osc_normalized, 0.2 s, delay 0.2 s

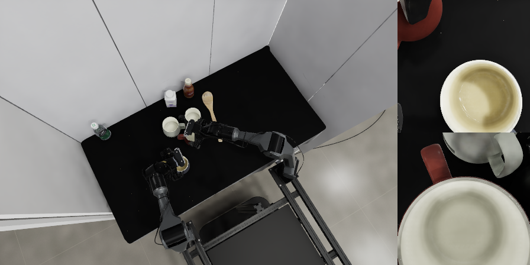R 390 17 104, 36 32 -88, 66 -76 0, 87. L 307 157 135, 11 -46 -88, -99 6 -16, 99. Camera 63 186 1414, 24 -15 -96, -52 -85 0

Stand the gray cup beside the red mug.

[0.001, 0.003, -0.001, 0.003, -0.003, 0.000, -0.41, 0.001, -0.001, -0.003, 0.000, 0.000, 0.000, -1.00]
